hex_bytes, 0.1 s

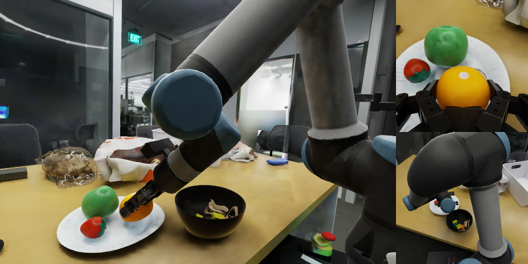R -136 236 445, -67 70 23, 33 1 94, 70. Camera 281, 1 11 99, 100 -6 0

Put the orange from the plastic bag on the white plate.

8087FC7FD800800800005
